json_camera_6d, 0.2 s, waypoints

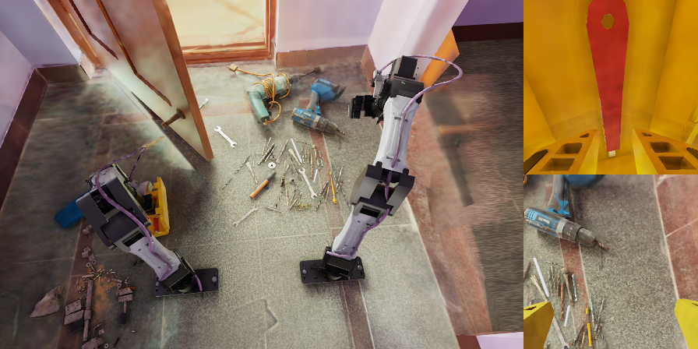R 342 -192 893, 3 -2 100, 100 6 -3, 94. L -378 143 984, 24 54 81, 95 -30 -8, 25. Camera 964, -1 -47 -88
{"right": {"position": [0.342, -0.192, 0.893], "rotation": [0.062, -0.998, -0.020, 0.998, 0.062, -0.032], "gripper": 0.094}, "left": {"position": [-0.378, 0.143, 0.984], "rotation": [-0.205, -0.787, 0.582, 0.949, -0.305, -0.078], "gripper": 0.025}}

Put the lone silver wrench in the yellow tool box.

{"right": {"position": [0.342, -0.192, 0.893], "rotation": [0.062, -0.998, -0.021, 0.997, 0.062, -0.033], "gripper": 0.094}, "left": {"position": [-0.384, 0.136, 0.966], "rotation": [-0.205, -0.787, 0.582, 0.949, -0.304, -0.078], "gripper": 0.024}}
